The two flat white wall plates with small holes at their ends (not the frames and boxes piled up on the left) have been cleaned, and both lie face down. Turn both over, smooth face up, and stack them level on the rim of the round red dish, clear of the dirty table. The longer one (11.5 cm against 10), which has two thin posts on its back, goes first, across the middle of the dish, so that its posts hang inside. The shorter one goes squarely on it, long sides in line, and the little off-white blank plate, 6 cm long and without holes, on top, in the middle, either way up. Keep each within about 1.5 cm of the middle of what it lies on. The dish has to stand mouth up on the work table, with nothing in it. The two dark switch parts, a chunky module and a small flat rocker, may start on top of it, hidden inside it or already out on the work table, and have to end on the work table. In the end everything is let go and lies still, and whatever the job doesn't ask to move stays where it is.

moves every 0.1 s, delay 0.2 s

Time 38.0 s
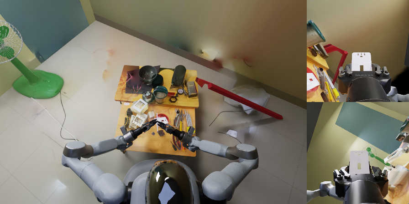C561 R506787372412471538498581558081e629748303 L508784374587475543504417444067e393738306

R522515507509493486500 L491499500502502518490
R517513513511492485493 L490498500503503519490e482472483
R511511513510492485493 L488502500503503518490e484477482
R507509513510492486494e499489509 L489502502503502518490
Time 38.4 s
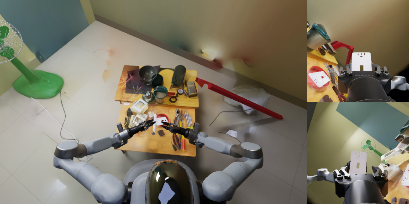C561 R513791373405483526505574567079e631742304 L504786374592495540522422441067e387728302

R506509511510491486500e498491509 L493501502503502519490
R506508513510492486500 L496499501502502519490
R506507514510492486500 L497499500502502518490
R505509514510491486500 L497498499503503518490
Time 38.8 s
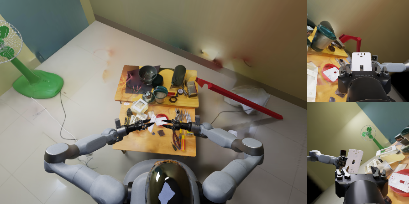C561 R515796376401500511509563577074e630737308 L501789375591520537541433438067e383719297

R506511514510491485500 L497500500503503519490
R506511514510491485500 L497499501503503519490e496491493
R506511515510491486500 L497499500503503518490e497493495
R505512515510491486500 L497498501503502518490
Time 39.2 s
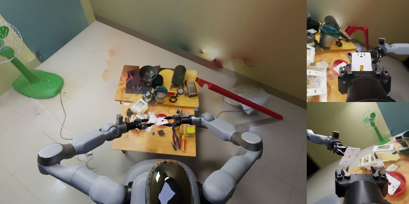C561 R518801380402521500510549586074e628732315 L499791374583544534555449434067e381713295

R506513515510491486500e489492514 L497500500503503519490
R505512514510491486500e489492513 L499499500503504518490
R504509515510492486500 L498500501503503518490
R503508514510491486500 L497501501503503519490
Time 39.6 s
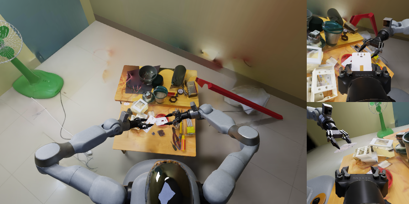C561 R520807385409541491506535593074e623728321 L497793374569564534564467431067e382709296

R504510512510491486500 L498501500503504519490
R504511510510491486500 L498501500503504519490
R503510510510491485500 L497502500503503519490
R502509509509491485500 L498501500502503515490
